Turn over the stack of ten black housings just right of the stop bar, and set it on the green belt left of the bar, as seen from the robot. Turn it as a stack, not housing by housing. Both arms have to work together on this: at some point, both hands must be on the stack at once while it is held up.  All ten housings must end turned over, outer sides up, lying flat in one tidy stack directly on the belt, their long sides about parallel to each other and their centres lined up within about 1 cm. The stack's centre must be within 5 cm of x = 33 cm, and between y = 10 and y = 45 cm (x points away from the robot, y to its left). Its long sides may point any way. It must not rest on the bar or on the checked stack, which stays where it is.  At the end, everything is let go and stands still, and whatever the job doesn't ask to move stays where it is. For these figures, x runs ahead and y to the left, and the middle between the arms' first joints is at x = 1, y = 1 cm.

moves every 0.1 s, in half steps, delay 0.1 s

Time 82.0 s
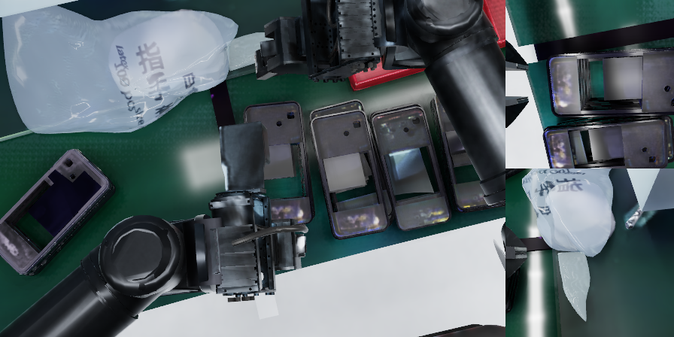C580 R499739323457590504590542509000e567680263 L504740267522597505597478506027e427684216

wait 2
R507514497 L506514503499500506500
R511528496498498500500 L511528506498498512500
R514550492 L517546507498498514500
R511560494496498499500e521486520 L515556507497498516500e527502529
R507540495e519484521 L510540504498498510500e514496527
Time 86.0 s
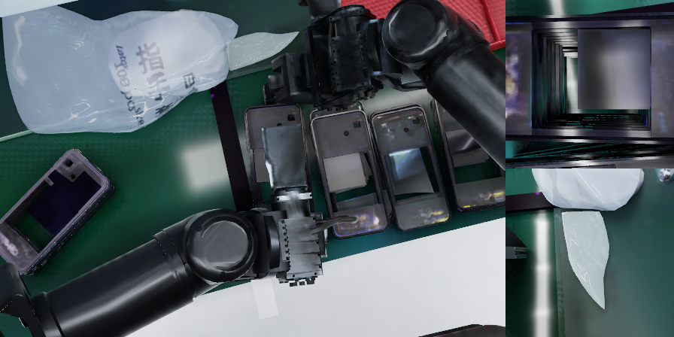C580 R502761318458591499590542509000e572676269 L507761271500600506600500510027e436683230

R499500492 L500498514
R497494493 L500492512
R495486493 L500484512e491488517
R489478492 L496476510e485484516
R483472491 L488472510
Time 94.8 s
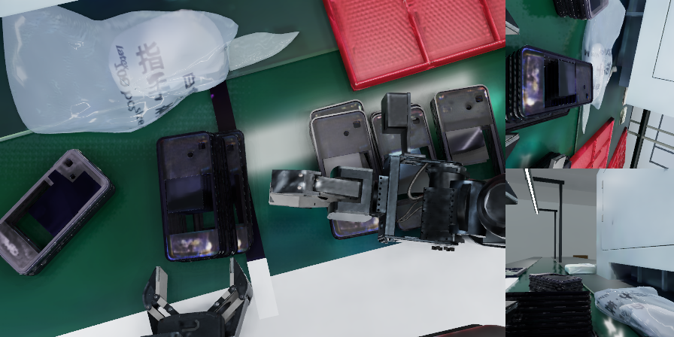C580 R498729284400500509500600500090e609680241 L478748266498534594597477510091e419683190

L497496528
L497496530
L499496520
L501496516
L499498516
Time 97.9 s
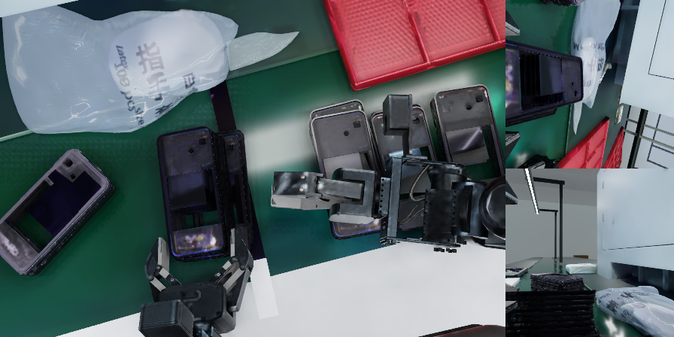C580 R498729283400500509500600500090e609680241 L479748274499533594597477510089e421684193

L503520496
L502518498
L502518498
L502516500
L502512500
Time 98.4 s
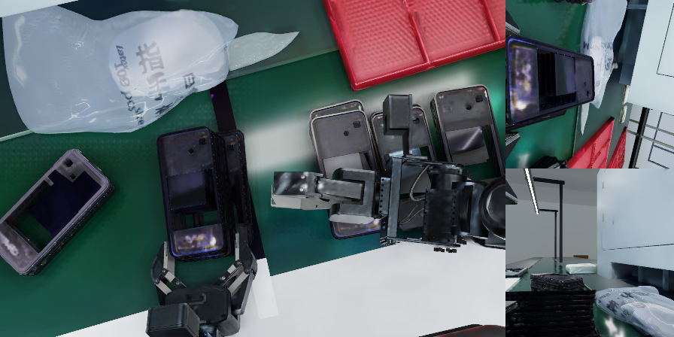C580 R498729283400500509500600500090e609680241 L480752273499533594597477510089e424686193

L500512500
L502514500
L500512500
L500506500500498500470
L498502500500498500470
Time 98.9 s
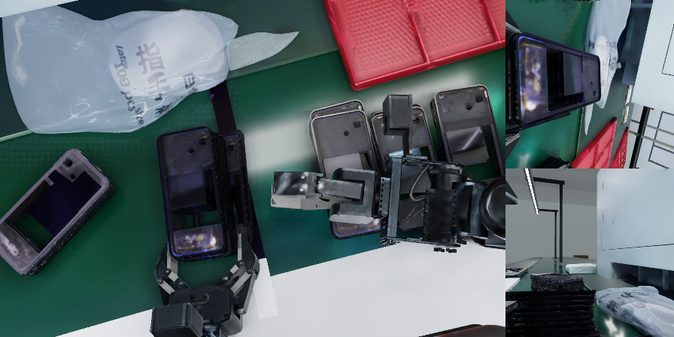C580 R498729283400500509500600500090e609680241 L481755274498533594597477510085e426687193

L498502500500500500479
L498502500500500500487
L498502500500500500487
L498502500500500500487
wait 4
L500498500
L500494500
L508492501
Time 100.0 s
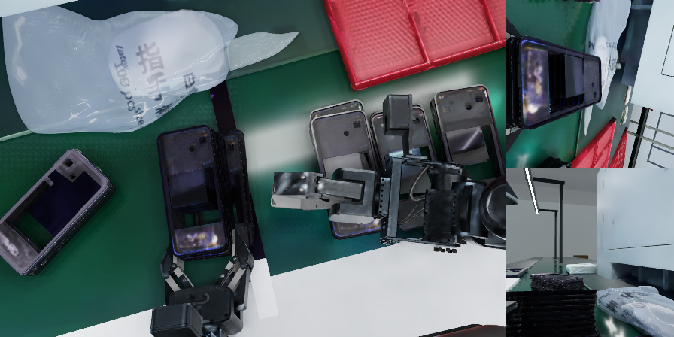C580 R498729283400500509500600500090e609680241 L481755274498533594597476510073e427687193

L513492504
L515492505
L519490505
L521490506
L521490506
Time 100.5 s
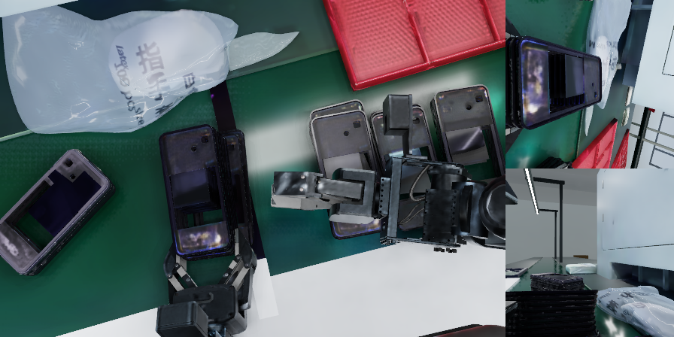C580 R498729283400500509500600500090e609680241 L482755274497534594597477511073e427687193

L515494505
L513496504
L510496504
L510496504
L510496504500504498520
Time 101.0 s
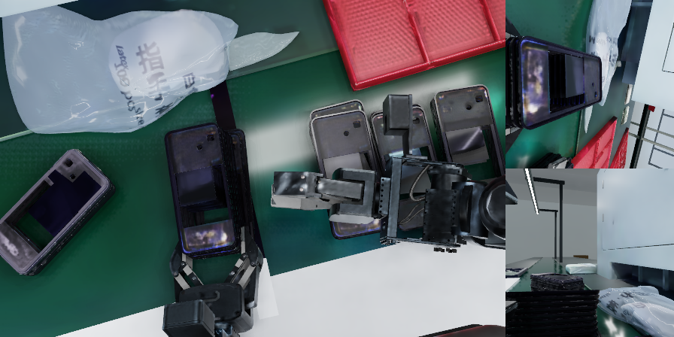C580 R498729283400500509500600500090e609680241 L484754274497533594597477511073e428688194

L508496503500504498520
L506494503502502500515
L504496501
hold
hold
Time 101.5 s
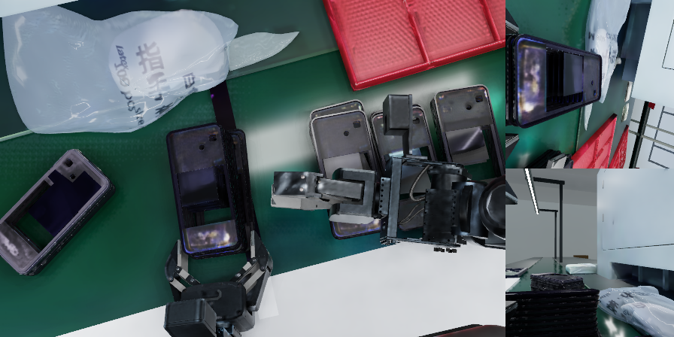C580 R498729283400500509500600500090e609680241 L485754275499533594597477510092e428688194

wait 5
L498502500501498504500
L496504499501496508500
L496506499501494508493
L494504501502494511493
L496504499501496506469
L498502500500498502473
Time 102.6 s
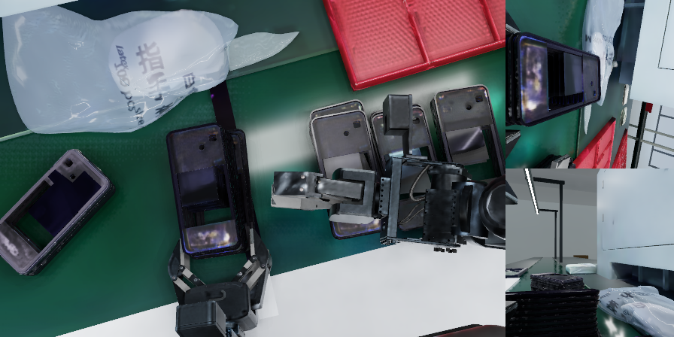C580 R498729283400500509500600500090e609680241 L484755275494531595598483512082e430689194

L496502499500498500482
L496502499500498502487
L496502499500500502487
L496502499500500500487
hold
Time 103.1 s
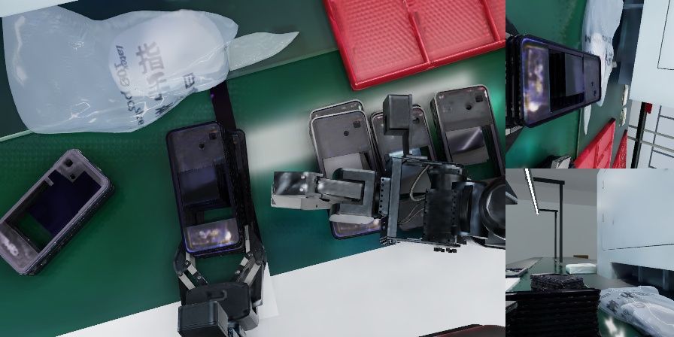C580 R498729283400500509500600500090e609680241 L484755275493531595598483513074e431689194

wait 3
L498498500
L498496500
L504494501
L514494502500502500490
L514494502
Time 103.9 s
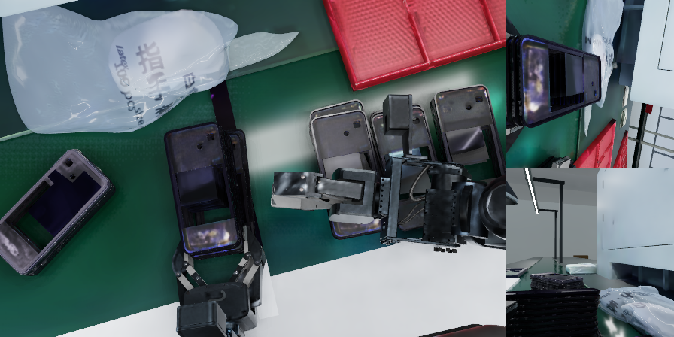C580 R498729283400500509500600500090e609680241 L484755275493532595598484513074e430689194

L516494503
L518496503502504498490
L518496503
L516498501
L516498501
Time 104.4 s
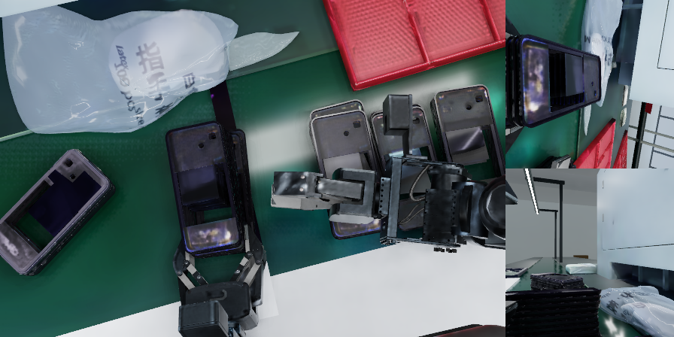C580 R498729283400500509500600500090e609680241 L484755275493531595598484513074e431689194

L516498501
L516498501
L514498500
L514498500
L516498501
L516498501
L514498500
L514498500
L514498500
L514498500
L514498500
L514498500
L510492500
L504488499498502500490
L506484499
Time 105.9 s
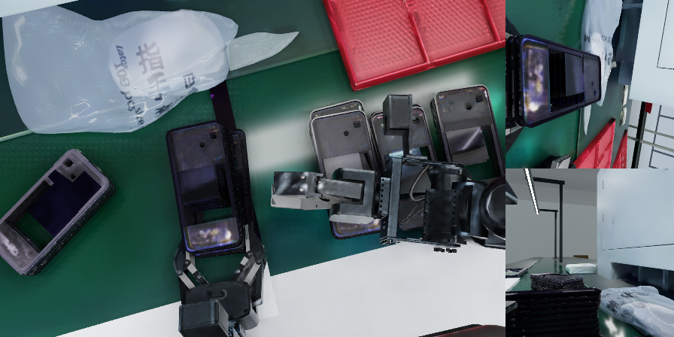C580 R498729283400500509500600500090e609680241 L484755275493532595598484512074e431689194

L508482501502502498490
L512484502
L512490502502504498490
L510492504
L508492503
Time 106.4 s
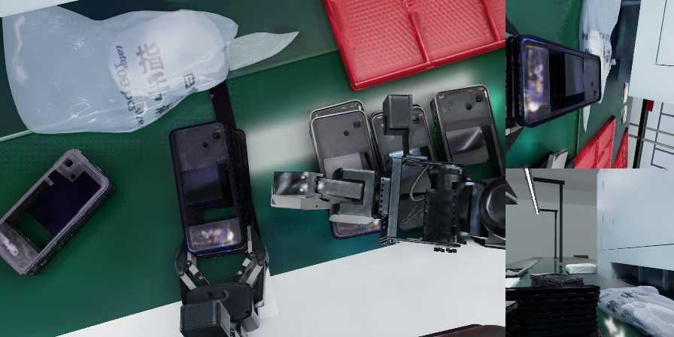C580 R498729283400500509500600500090e609680241 L485753275494532595598484511074e429688194

L508492501
L508492501
L508492501
L506494503
L502498500
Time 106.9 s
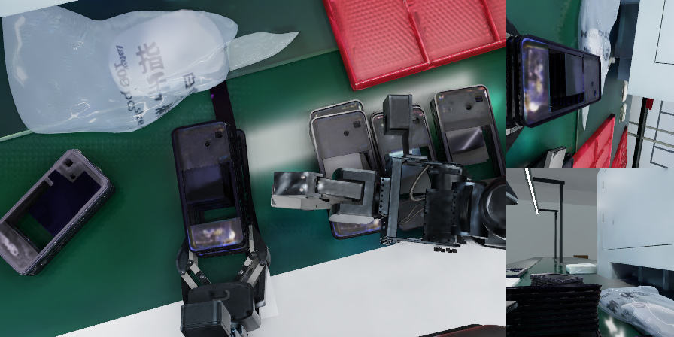C580 R498729283400500509500600500090e609680241 L486752275495532595598484510074e429688195

L502498500
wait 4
L502506498
L502510498
L502514498
L502512498
L502508498
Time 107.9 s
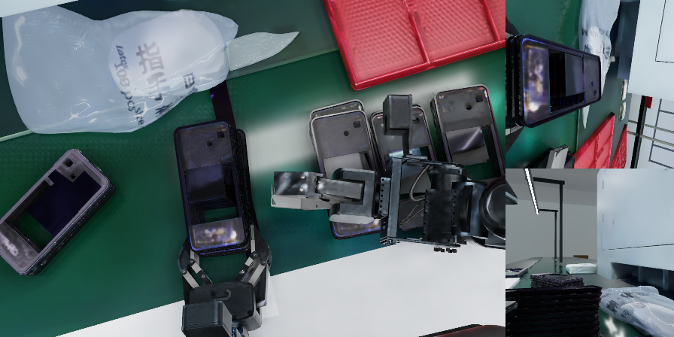C580 R498729283400500509500600500090e609680241 L486753275496531595598484510074e430689195

L502506498
L500504498500500500515
L500504498500500500515
L500504498498500500512
L500504498
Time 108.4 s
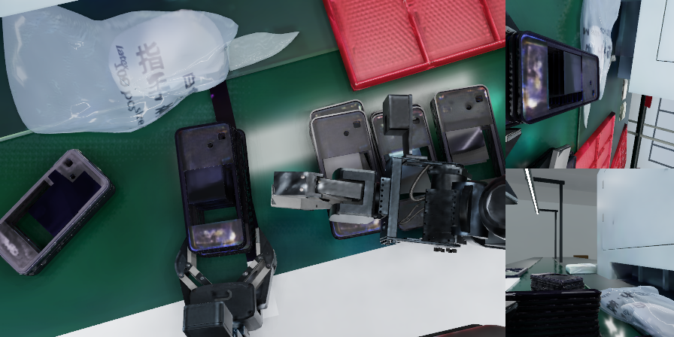C580 R498729283400500509500600500090e609680241 L486754275496531595598484510085e431689195

hold
hold
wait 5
L498502500500500500507
L498504502500500500507
L493494503500498500506
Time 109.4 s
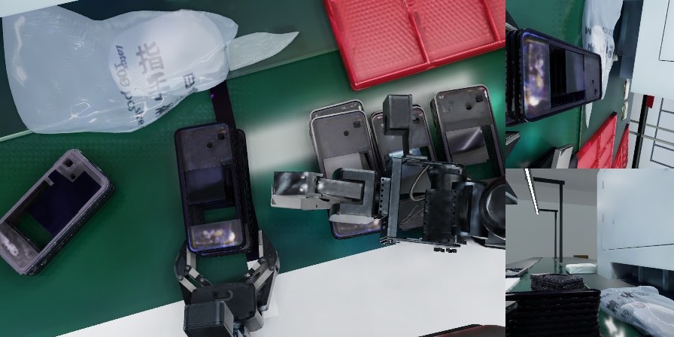C580 R498729283400500509500600500090e609680241 L487755275496532595598483510091e430689195

L489484502
L487468504
L485458506502498500500
L489464506
L493476505
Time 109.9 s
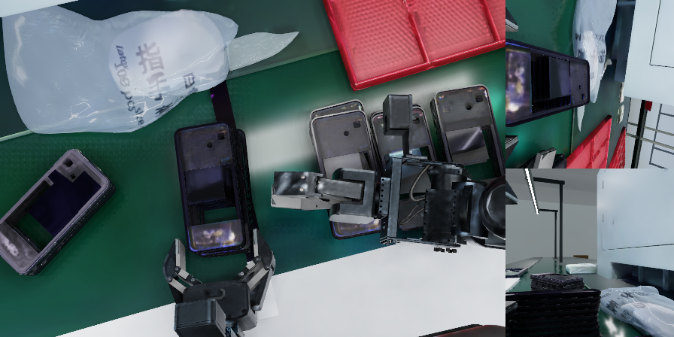C580 R498729283400500509500600500090e609680241 L484749275495532595598483511094e426687194

L495488503500500500496
L498494502
L498498500500500500469
L498498500500500502471
L500500500500500502480
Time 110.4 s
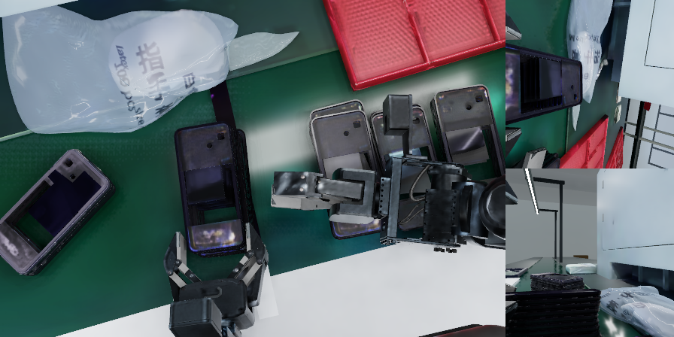C580 R498729283400500509500600500090e609680241 L484746275495531595598483511078e424686194

L498502502500500500490
L498500500500500500490
L498500500500500500490
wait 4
L500494500
L498488500
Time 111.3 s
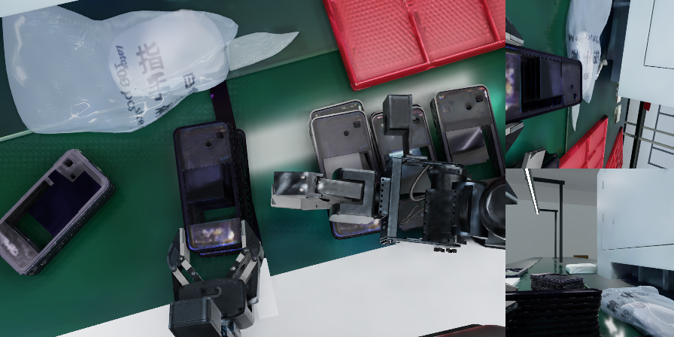C580 R498729283400500509500600500090e609680241 L483746275495532595598483511073e423685195

L505488497
L511492494
L511494494
L511498496
L511500496500498500490
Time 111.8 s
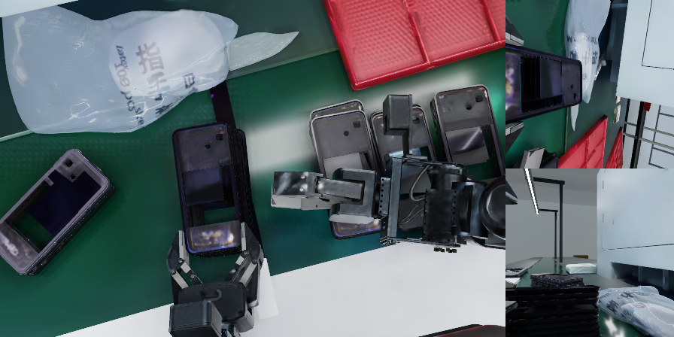C580 R498729283400500509500600500090e609680241 L483745275494532595598484511073e423685194

L509502497
L508506499
L504506501
L506504501
L506502501
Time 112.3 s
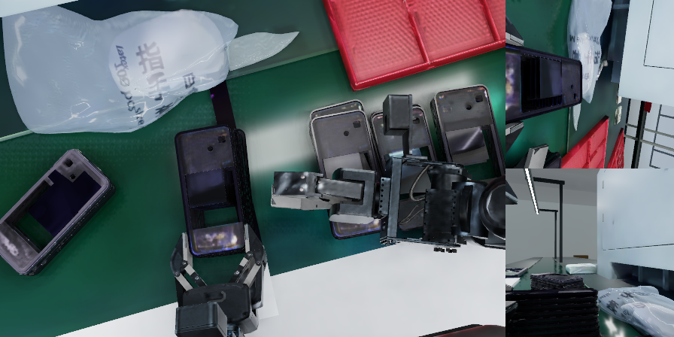C580 R498729283400500509500600500090e609680241 L484746274493532595598484512073e424686194

L504500501
hold
hold
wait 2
L502500500500500498521
L502500498500500500521
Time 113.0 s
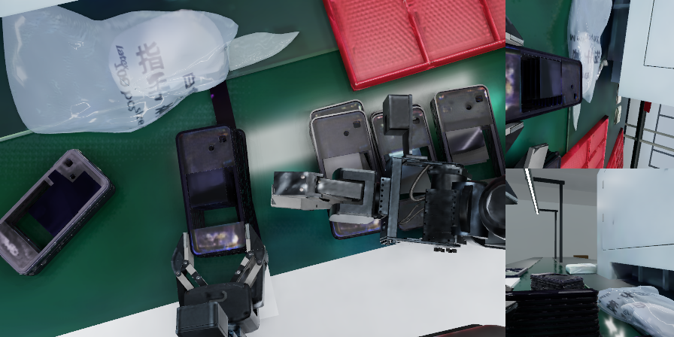C580 R498729283400500509500600500090e609680241 L485746274494532595598484512075e424686194

L500500500500500500516
hold
hold
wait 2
L502512502
L503526505
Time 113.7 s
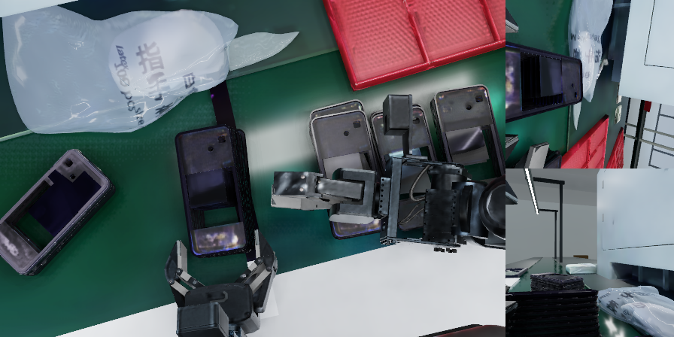C580 R498729283400500509500600500090e609680241 L485746274494532595598483512093e425686194

L503534505
L502532502
L502528500
L502524500
L502514500
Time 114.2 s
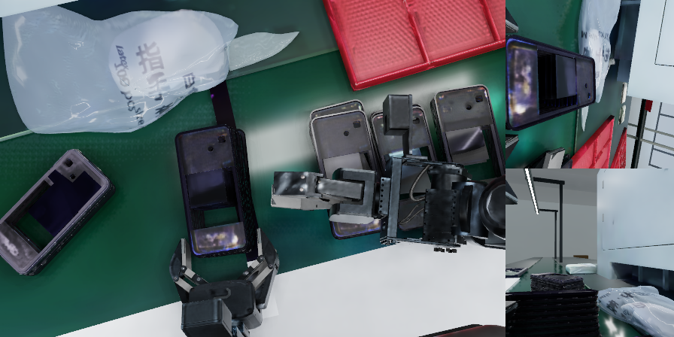C580 R498729283400500509500600500090e609680241 L486753275494531595598483512093e430689195

L500510500
L502512500
L502516500
L502516498
L500512498
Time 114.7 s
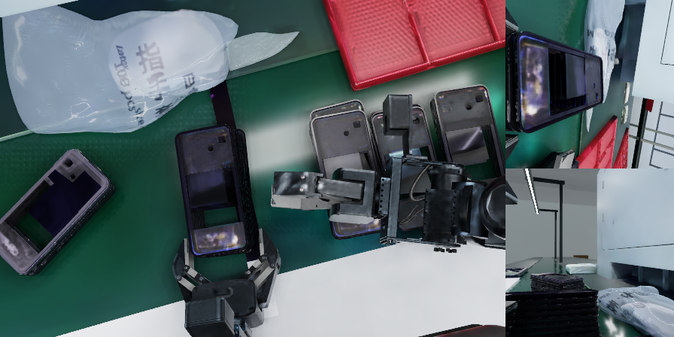C580 R498729283400500509500600500090e609680241 L486756276494531595598483512093e433690195

L500508498
L500504500500500500466
L500502500500500500466
L500502500500500500475
L500502500500500500487
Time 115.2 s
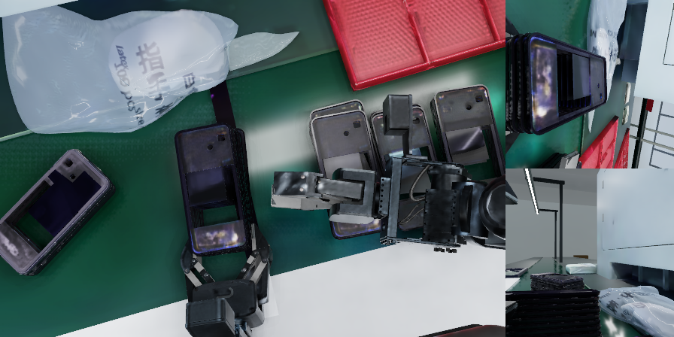C580 R498729283400500509500600500090e609680241 L486757276494531595598483512073e434690195

L500502500500500500487
L500502500500500500487
hold
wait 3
L498496498
L498490498497500504490
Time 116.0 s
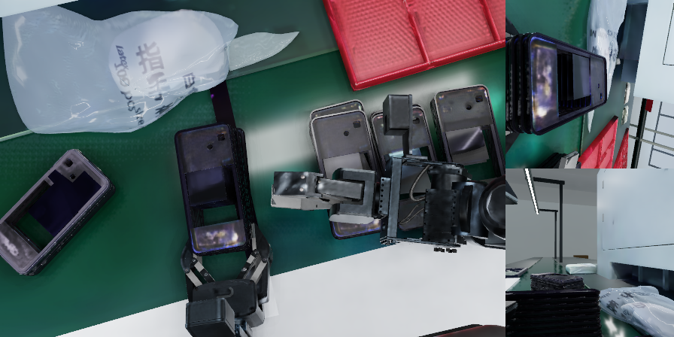C580 R498729283400500509500600500090e609680241 L486757276494531595598483512073e434690195

L492480499498504510490
L486472500498506512490
L478474500500506512490
L482478501500504510490
L482486499499504508490
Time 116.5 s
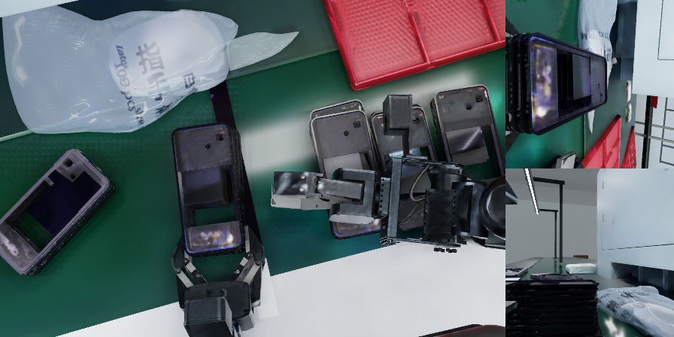C580 R498729283400500509500600500090e609680241 L483754275494533594599493509073e427687195

L488486500501504506490
L490490500
L492492501502502502490
L488492500499502504490
L486492500
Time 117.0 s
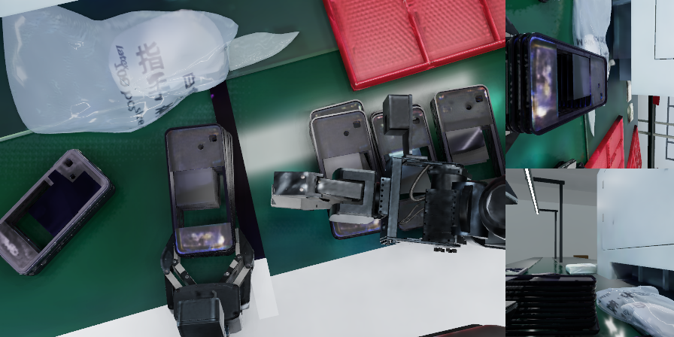C580 R498729283400500509500600500090e609680241 L480753274495534594600498507073e423685195

L490492500502502502490
L496494501
L500494502
L502492502
L502494502
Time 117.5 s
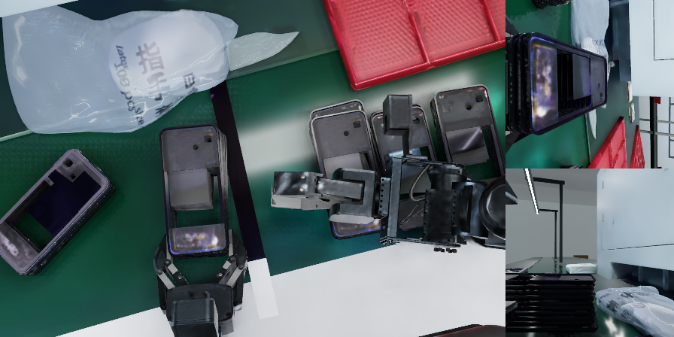C580 R498729283400500509500600500090e609680241 L479753274495534594600500506073e421684195

L500496502
hold
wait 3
L500488500500504500490
L500478500500508500490
L496462499500512500490
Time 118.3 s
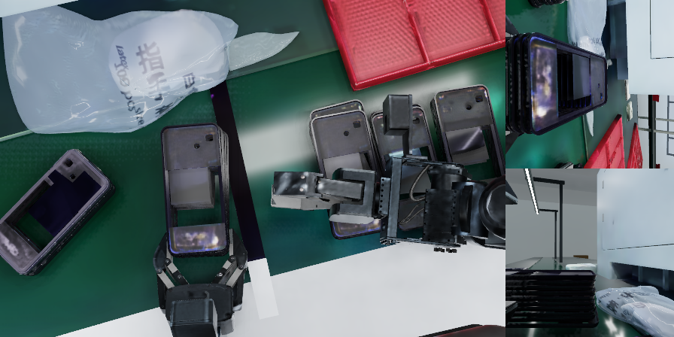C580 R498729283400500509500600500090e609680241 L479750274497534594600499504073e419682196

L492452499500514500490
R486504502 L486448500500514500490
R473510503 L484450499500514500490
R455506504 L486460500500514500490
R444500507 L488470500500512500490
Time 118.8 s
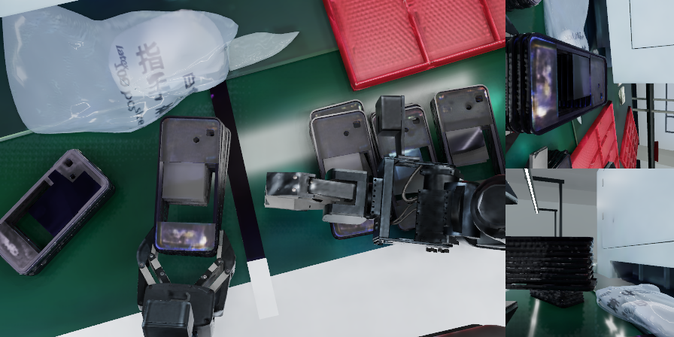C580 R495731284400501509501600499090e606682241 L476739274508534594600499491073e408674195

R438496506 L492486499500506500490
R444496507 L498496500
R455496504
R463496504
R469498503
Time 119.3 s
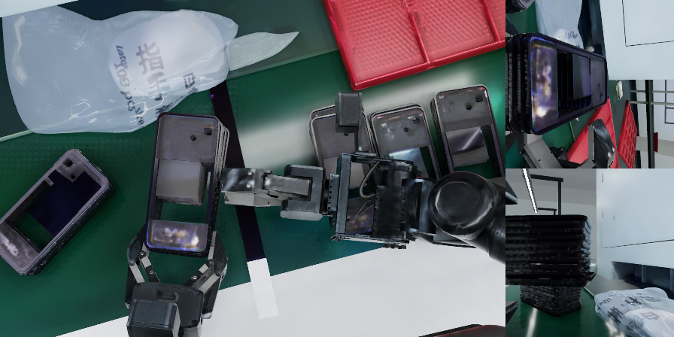C580 R483731285400501509500600499090e598685243 L474736274512534593599500488073e404670195

R475498504
R479498505
R483498503
R484500501
R484500501
